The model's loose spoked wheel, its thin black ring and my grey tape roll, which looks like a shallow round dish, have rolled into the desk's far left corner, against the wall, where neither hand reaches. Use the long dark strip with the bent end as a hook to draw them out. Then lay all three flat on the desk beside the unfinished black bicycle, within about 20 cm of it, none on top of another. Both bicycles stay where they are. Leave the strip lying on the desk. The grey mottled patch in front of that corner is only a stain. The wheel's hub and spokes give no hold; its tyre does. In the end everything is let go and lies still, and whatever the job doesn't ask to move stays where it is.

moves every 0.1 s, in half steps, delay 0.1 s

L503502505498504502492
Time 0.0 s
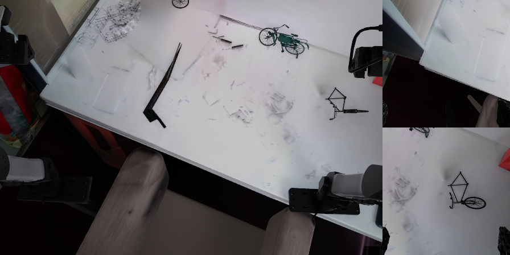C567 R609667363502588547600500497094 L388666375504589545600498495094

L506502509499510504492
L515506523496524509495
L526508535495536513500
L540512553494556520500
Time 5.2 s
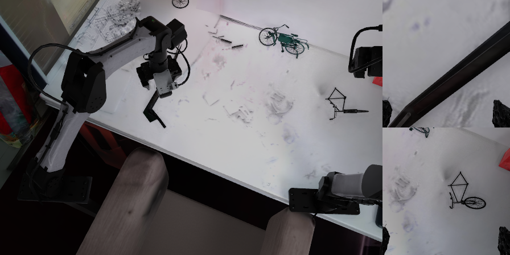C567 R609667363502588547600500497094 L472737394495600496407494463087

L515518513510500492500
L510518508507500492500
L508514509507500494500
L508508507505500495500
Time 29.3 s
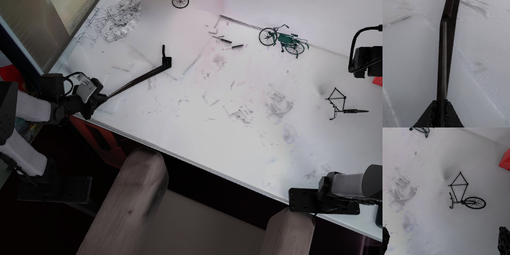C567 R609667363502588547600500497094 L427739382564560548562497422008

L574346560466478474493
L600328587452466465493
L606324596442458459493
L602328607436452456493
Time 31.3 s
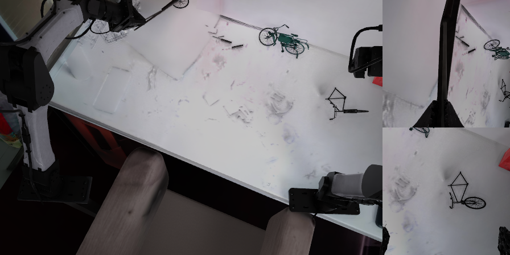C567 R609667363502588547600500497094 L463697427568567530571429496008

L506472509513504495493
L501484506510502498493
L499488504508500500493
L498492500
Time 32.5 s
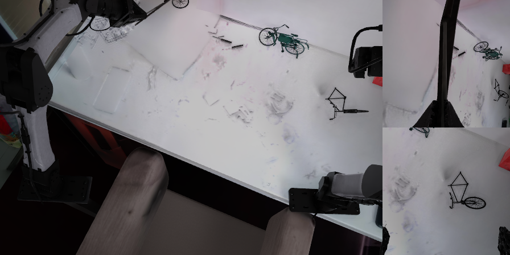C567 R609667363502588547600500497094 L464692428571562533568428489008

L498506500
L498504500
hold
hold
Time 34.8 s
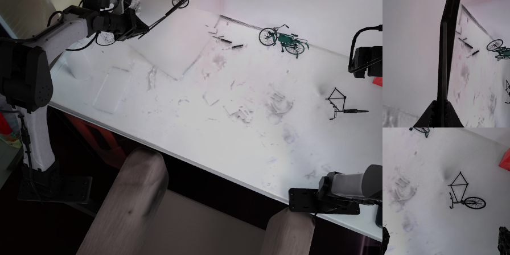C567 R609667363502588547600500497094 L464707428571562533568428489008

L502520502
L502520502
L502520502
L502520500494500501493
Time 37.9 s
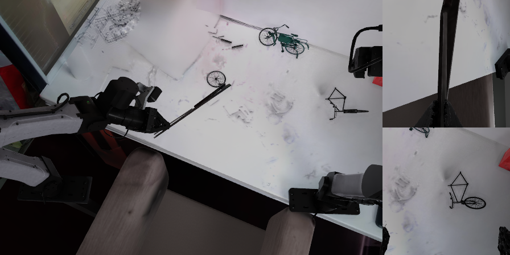C567 R609667363502588547600500497094 L483714342577563504560429465008

L528490412500498498494
L526490419500496498494
L517490443502494498494
L509490465501492496494
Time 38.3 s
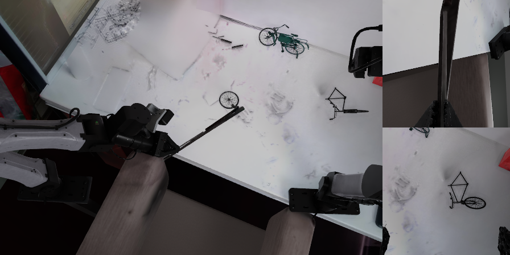C567 R609667363502588547600500497094 L490714325577564498558429460008

L501478496501488496494
L496464509501488496494
L493432516501490496494
L492398518501492496494
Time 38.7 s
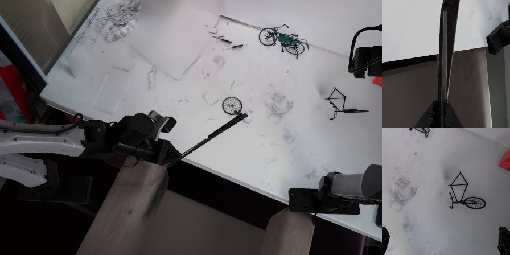C567 R609667363502588547600500497094 L491713321576565498559429461008

R495506503 L483382545501488496494
R490512508500500498500 L471382567503486493494
R464530516495496495500 L454420600501480496494
R443544522492492493500 L442454612502482500494
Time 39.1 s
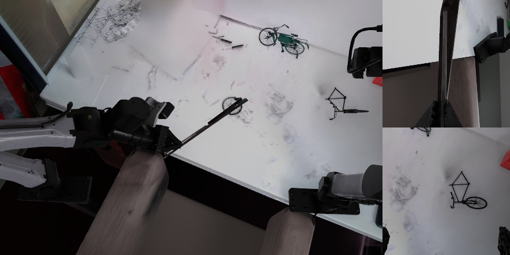C567 R608668364501589546600500498094 L490700328578563502560428466008

R416562528488486492500 L441472617502484502494
R403576533486486493500 L447468616504488499494
R391588537484482493500 L457462615505490497494
R388596542482482492500 L459468617505492497494
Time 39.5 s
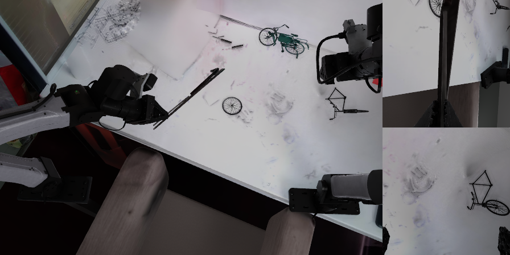C567 R591678366497593538599498514094 L481698348575565512566428477008

R386596541482480492500 L459472617503492497494
R384594539482480492500 L459472617503492497494
R385596535482478492500 L461470617505492497494
R384598533479478490500 L462468619505492497494
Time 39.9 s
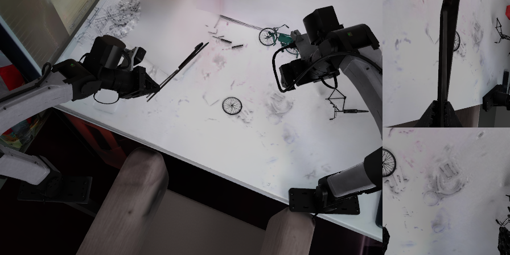C567 R571693370494597524595498531094 L475697369573566519568428485008

R386596530479476490500 L460470621505490497494
R382590531479476490500 L461470623503490497494
R382582533482476492500 L459472623503490497494
R381580529482474494500 L459472623504490499494
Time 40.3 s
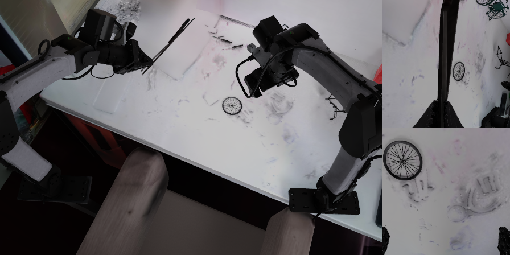C567 R551710374498600509588498547094 L469696391571566526569428493008

R396574522482478494500 L459472623504488499494
R409568515482480494500 L459472623502488500494
R435548510487486497500 L459474625502488500494
R457532501487490497500 L456476628500486500494
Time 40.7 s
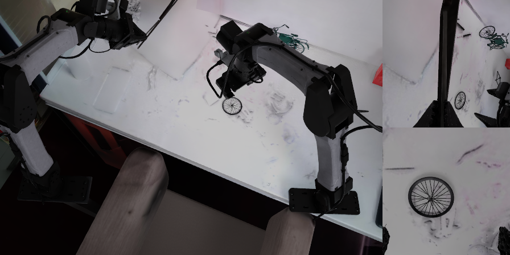C567 R534722380500600504582498557094 L464695414568566532569428500008

R483518489489494496500 L457480613500488500494
R495510487489494496500 L460482600498488500494
R502510479489496494500 L467482566498492500494
R502510479489496494500 L474484542
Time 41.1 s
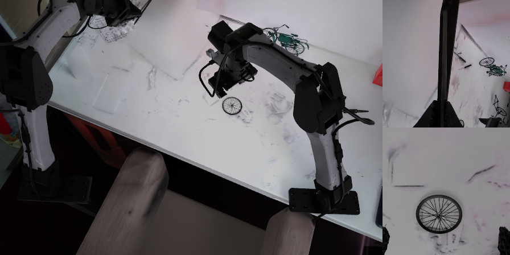C567 R530725383499600504581499558094 L460694433565565538569428505008

R504510479489496494500 L481486514
R504510479489496494500 L484484503
R502510481489496496500 L485484497
R501506485493498497500 L485484499
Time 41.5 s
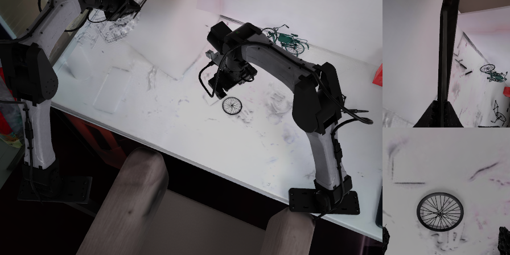C567 R530725381500600501581499559094 L458695438564566538569428507008

R502502491 L486482501
L488480501
L488482502
L492486500
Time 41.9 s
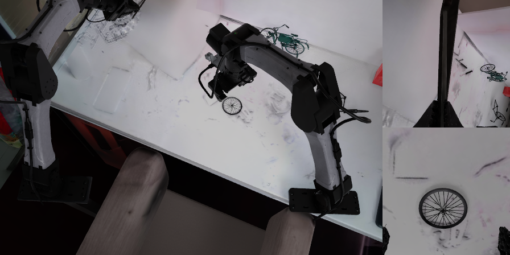C567 R530726380501600499580500560094 L457694438564566538569428508008

L498490498
L502492498
L503492497
L502492498
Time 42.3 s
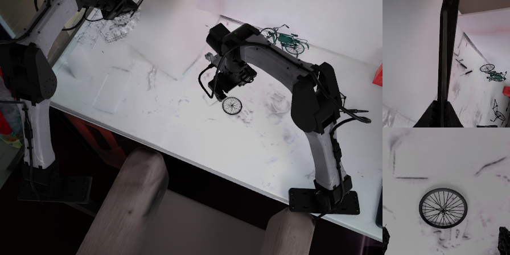C567 R530726380501600499580500560094 L456693438565566538569428507008

L502494500
L502494500
L502494500
L502494500
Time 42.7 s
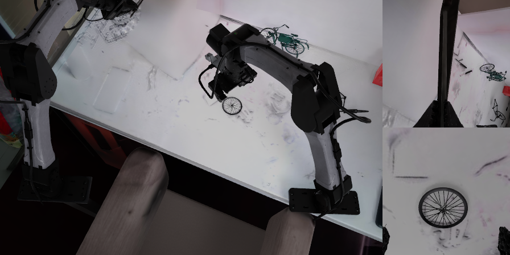C567 R530726380501600498580500560094 L456693438565566538569428507008

R498496502 L502494500
R498496502 L502494500
R498496502 L502494500
R498496502 L502494500
R498496502 L502496500
R498496502 L500496500
R500506500503500503500 L500504502
R499516496505498505500 L500512502
R505524487505498505500 L500528502
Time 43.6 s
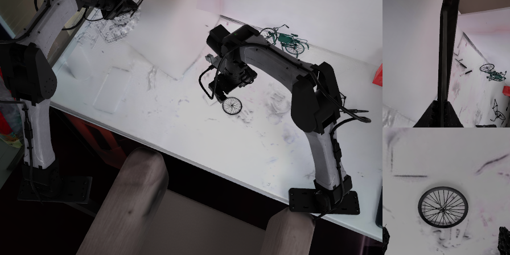C567 R531728379502600497580500560094 L456693438565566538569428507008

R503518487508498507500 L498544500
R495512497510498508500 L498554498
R486510509512498508500 L497548497
R483522514510498508500 L498520502506498499494
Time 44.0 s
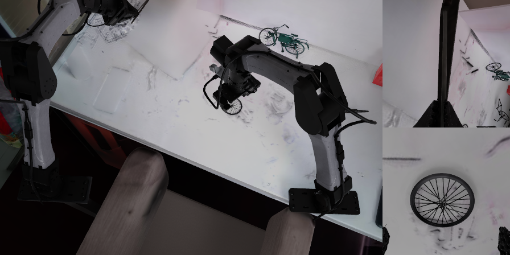C567 R534733374503600496580500560094 L456701437564568536570429509008

R484532514509498506500 L499498506510498498494
R490536508507498505500 L499486506510498498494
R490536508505498503500 L499488504510498498494
R490530508 L498490500508498498494
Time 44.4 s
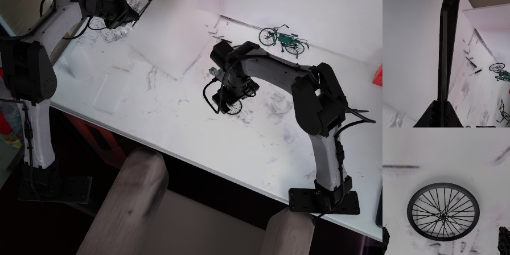C567 R534738375502600498580500560094 L456703437564568536570429509008

R490530508 L498490500506498499494
R495534503 L498490502
R498536498498500500500 L499492504
R496530501
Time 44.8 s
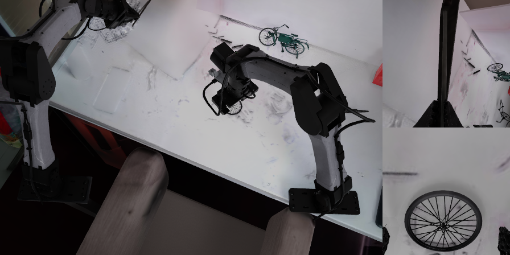C567 R533739375501600500580500560094 L456702437565566538569428507008

R494524501 L498504500
R494522501 L498506500
R496522501 L498506500
R496524501 L498504500
R496522501 L498504500
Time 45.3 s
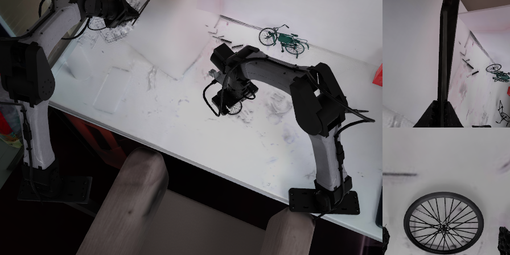C567 R533740375501600500580500560094 L456701438565566539569428506008

R498522500 L498504498
R498516498 L500504498
R500512500 L500504498
R500512498
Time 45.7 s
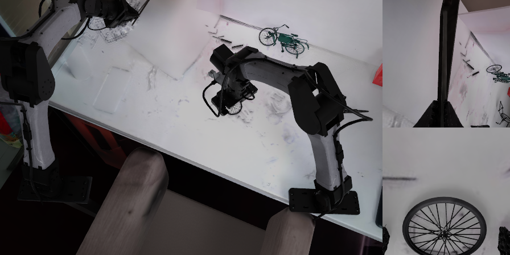C567 R533742375500600499580500560094 L456701438564566539569428507008

R502510498
R502510498
R502510498
R502510498
R502510498
R502510498
R502510498
R502510498
R502508498498500498461 L500508500
R502504498498500498461 L500516502
R502504498498500498478 L500524502
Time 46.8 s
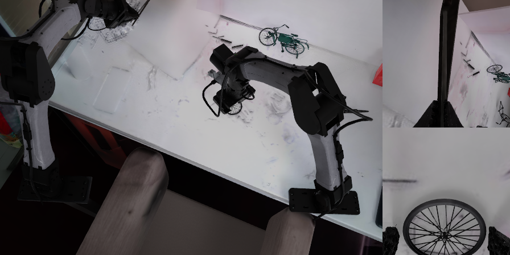C567 R533742376500600500580500560072 L456702437564566539569428508008

R503504495497500497489 L501526504
R508494490495500495489 L502524508
R511484485492500493489 L502520510506500499494
R511460485492500493490 L502516512508500498494
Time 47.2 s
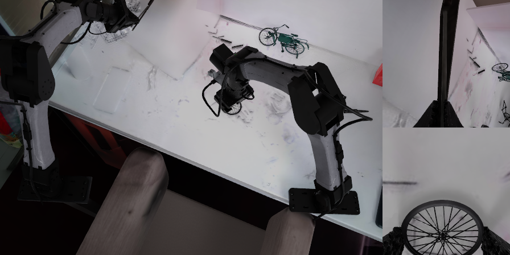C567 R532742376500600500580500560067 L456706436564568537570429509008

R511434485492500493490 L502518512506500499494
R505426493497500497490 L502518510
R498428502502500500490 L501522506
R502444498 L501520506
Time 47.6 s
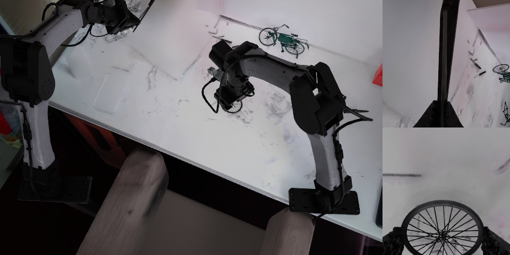C567 R532738376501600498580500560067 L456708437564566538569428508008

R505454495 L499516504
R505460495 L499514504
R505460497 L499514504
R505460497 L500514502
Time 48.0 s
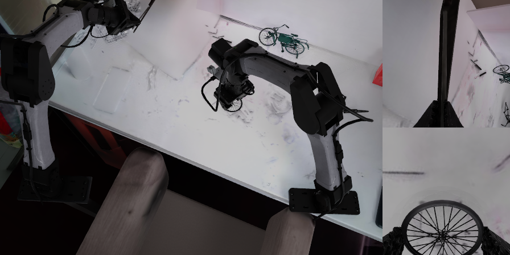C567 R532736375502600497580500560067 L456709437565566539569428507008

R503460497 L498514502
R502462500 L498512502
R500466502505500503490 L498512502
R501472504505500503490 L498512502
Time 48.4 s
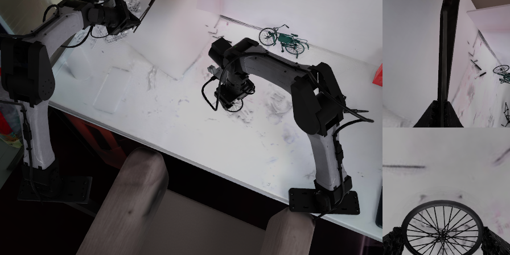C567 R533734375502600496580500560067 L456709437565566539569428507008

R499482504 L498512502
R500494502 L500510502
L500510502
R502504500 L498510502
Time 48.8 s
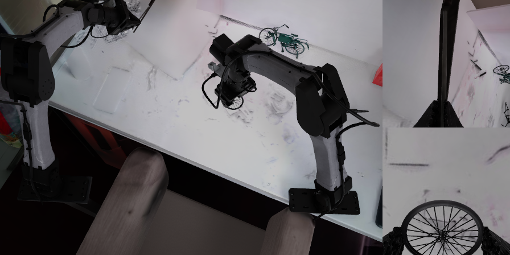C567 R532731375501600498580500561067 L456709437565566539569428507008

R502504500 L500510502
R502504500 L500510502
R500504500 L500510502
R500504500 L500508500
R500504500 L500508498
R500504500 L500506498
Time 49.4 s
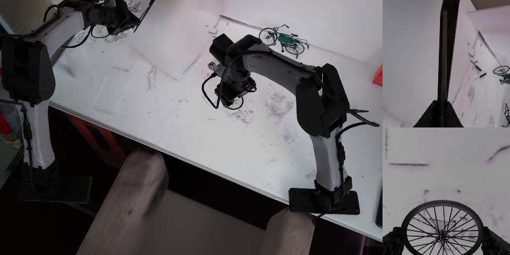C567 R532731375501600498580500561067 L456710438565565540569428506008

R500504500 L500506498
R500504500 L500506498
R500504500 L499506496
R500504500 L499506496
R500504500 L499504496
R502504500 L497504497
R500504500 L499504496
L499504496
R502504500 L499504496
R511504504502504500490 L499504486
R522504508502506502490 L500502473
R554500513502516502490 L497502449496502501494
R579492524507526505490 L495498427496504501494
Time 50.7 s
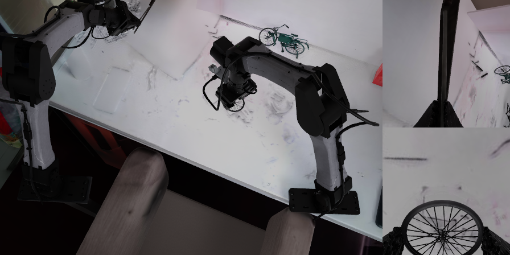C567 R534733373502600496580500560067 L456711438565565540569428505008

R620482534509540504490 L483488399494508499494
R643480539509548506490 L475486381494512499494
R655482537509550504490 L479484370493516497494
R658488534507552503490 L490484365495520495494
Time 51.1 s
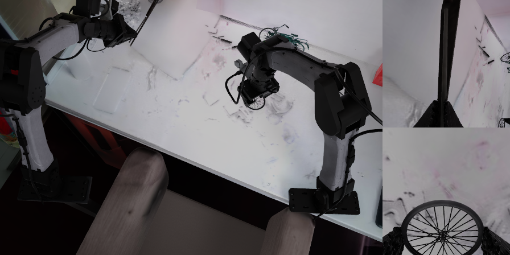C567 R554732376502600496590500544067 L453713425565566538571430502008

R655490535509550502490 L509482367495522495494
R653490537509550502490 L525482366494522493494
R626508535511540502490 L540480369494524493494
R597524535513530501490 L553480364496526493494
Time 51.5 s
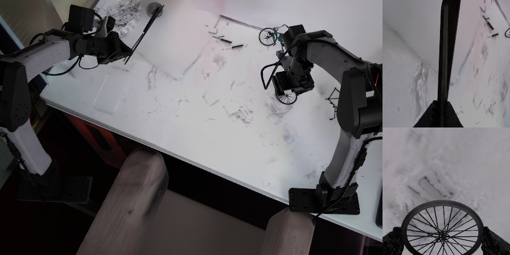C567 R580732380500600496599500516067 L451713408566568532572431498008

R552542522510516500490 L557478365496526493494
R522552516508506500490 L554478368496524493494
R506548509504502499490 L553476374498522490494
R507544503498502500490 L550474379498520490494
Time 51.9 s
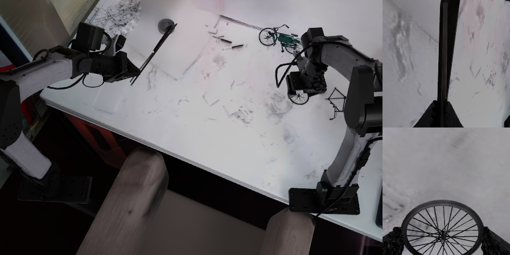C567 R589736382500600499600500506067 L458714391569568523572431490008

R505534505 L549474383500518492494
R505528503 L547472386500518492494
R506524501 L546474390500516492494
R506520501 L545474394500514492494
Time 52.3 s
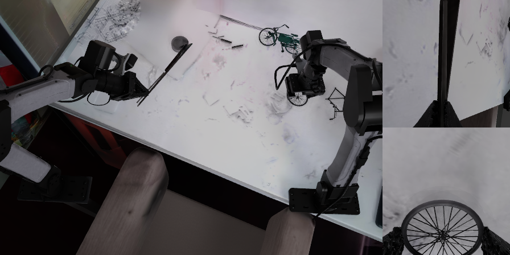C567 R589739382500600499600500506067 L466714371572569512570431482007

R506520501498502498517 L546474398502514491494
R506520501498502498517 L546474400502514491494
R506504491494502499513 L547474402502512491494
R506482478490500500500 L547472404502512489494
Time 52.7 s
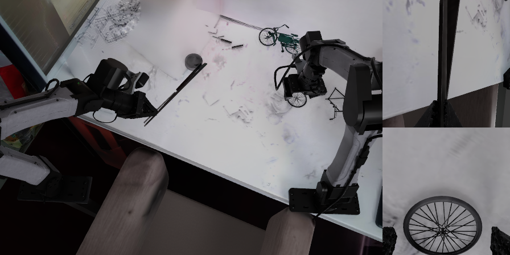C567 R589741382500600499600500506082 L473714354572569504568431474007

R506442480490500500500 L548472406502512489494
R505406483492500500500 L550472408502512489494
R503396503500500500500 L547472414501510487494
R501400512508500500500 L544472419501508487494
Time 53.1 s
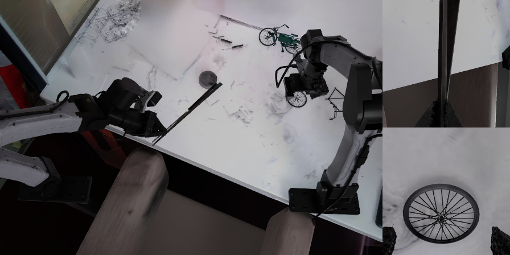C567 R589737381500600495600500506083 L481715338571570497565432467007

R503426503506500501500 L533470442501504487494
R503446495 L526468460499500488494
R503460493 L515454485499498488494
R503462495 L509442496499498488494
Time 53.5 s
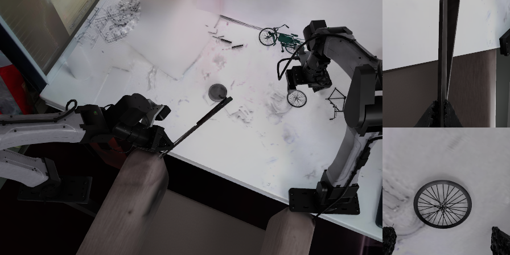C567 R589731382500600496600500506083 L485715329571570493564432464007

R502462500 L502408508499498486494
R502462500 L497374515501498485494
R502464502506500501500 L485370544501492485494
R502474502 L472378571503488483494
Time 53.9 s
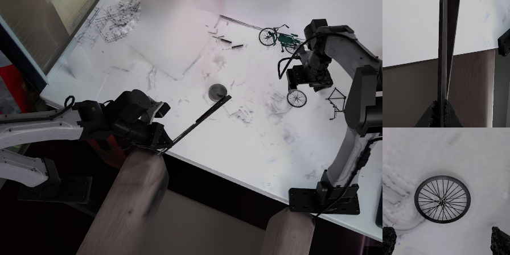C567 R589729382500600496600500506083 L484712329570572493566433466007

R500488500 L458414593503484485494
L453440596503484487494
R500504500 L457446597505486487494
R500504500 L466442601507488486494
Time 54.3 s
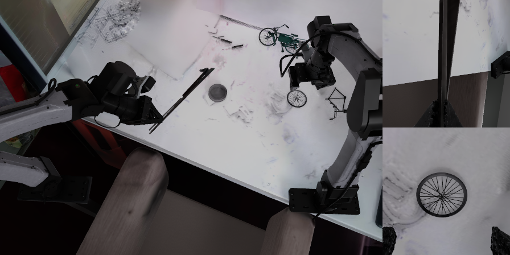C567 R589725382500600498600500505083 L477703347570571503570432479007

R488504501500496500512 L474442608509490486494
R478504501500494500512 L475448612509490486494
R446504497500486500507 L473452612509490486494
R419504495500478498500 L473452614510490488494
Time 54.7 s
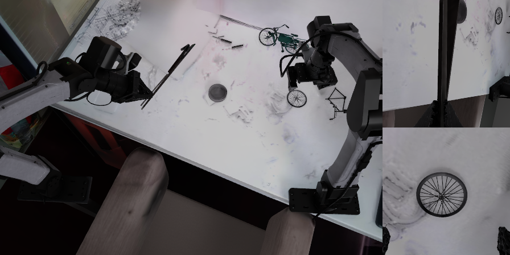C567 R589725382500600498600500506093 L469702366569571511572431490008

R376504494498466498500 L476448618512488487494
R355504492498460498500 L476448620512488487494
R347508490496458499500 L477448621512488487494
R347522483491460496500 L475450624512488489494
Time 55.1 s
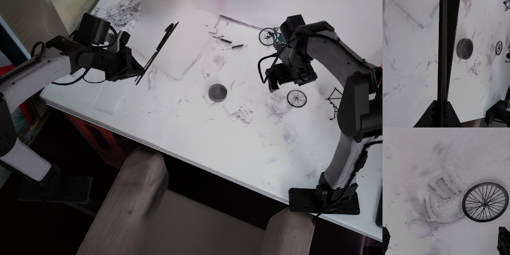C567 R570722382499600501596500527094 L463701386568571519572431500008

R350530479489460494500 L476450628512486489494
R351528481489462494500 L474450630512486491494
R370526483491466496500 L475450632510486492494
R388526485493470495500 L473450634510484492494
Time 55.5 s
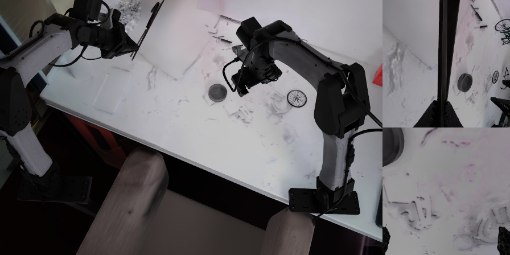C567 R544722381499600501587500550094 L457701408565571527572431509008

R423528486493480495500 L471452635509482492494
R445530489493486495500 L469454635507480492494
R471530490492492493500 L471458625505480495494
R486532491492496493500 L473460614505480495494
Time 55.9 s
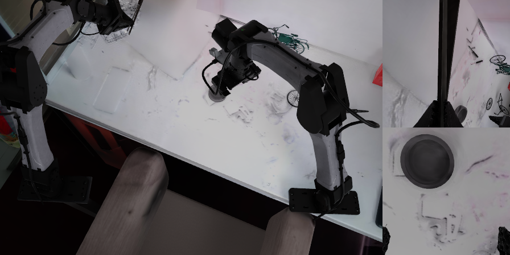C567 R532722381498600502581501558094 L453700428563570534570430514008

R492532490492496493500 L478462578503484495494
R492532490492498493500 L483464555503488497494
R492532490495498495500 L489464525502494498494
R492532491495498495500 L495462513505496497494
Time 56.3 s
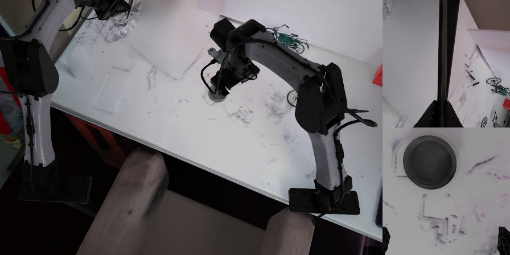C567 R531722381499600501581501559094 L449700445560570539568430520008

R492528491495498495500 L497462505505498497494
R495522495 L497462505507498496494
R500512498 L499460506507498496494
L500458508509498496494
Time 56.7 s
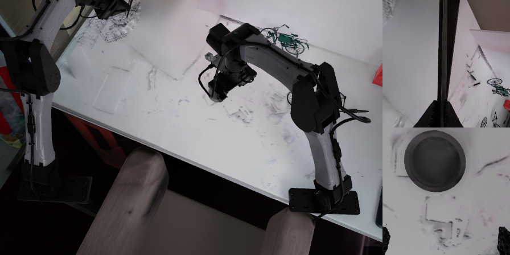C567 R530726379501600498580501560094 L449700445560571537568431522008

R500496502 L500460510509498496494
L499470506507498496494
L499476504507498496494
L499480504506500499494
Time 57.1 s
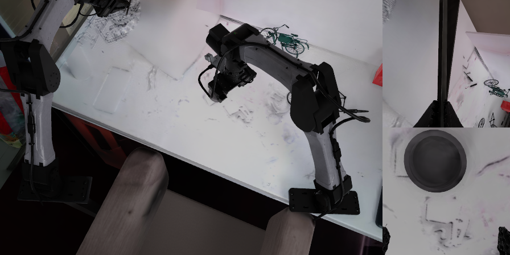C567 R530726379501600498580501560094 L449698445560570539568430522008

L500480502506500499494
L502480502506500499494
L502480502506500499494
L502482502506500499494
L502482502506502499494
L502482502506502499494
L502486500
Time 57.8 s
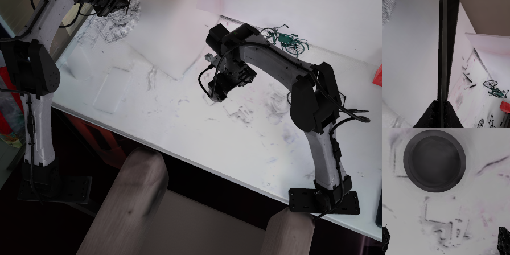C567 R530726380501600498580500560094 L448697446560569540567429522008

L502486500
L502490500
hold
L502504500
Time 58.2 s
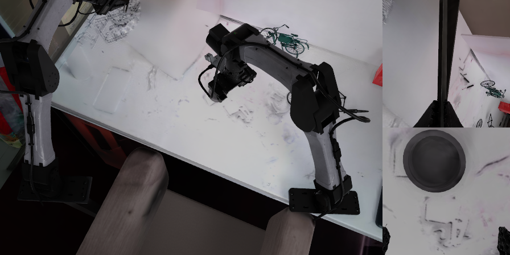C567 R530726380501600498580500560094 L448695446560568541567429520008

L502506500
L502506500
L502506500
L502506500
L500506500
L502504500
L502504500
L500504500
R488502511505498503500 L508514500502500500494
R478504521508498507500 L517524503
R453510541512496510500 L528548498
R432516557517494513500 L535562493
